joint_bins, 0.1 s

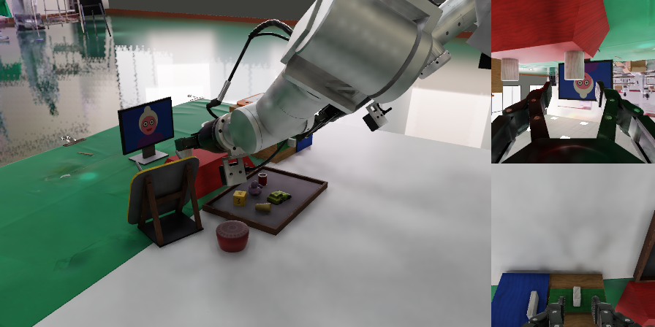R joints 27 40 -162 99 -29 -59 7, 392 -213 90, 71 -9 -70, 12 99 0, 34. L joints -36 -27 149 -58 -51 -15 101, 547 72 122, 81 -43 -41, 47 88 0, 57. Camera -96 820 501, 50 -76 -40, -84 -55 0

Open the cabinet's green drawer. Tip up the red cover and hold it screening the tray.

128 128 128 128 128 128 128 73 128 128 128 128 128 128 128 124
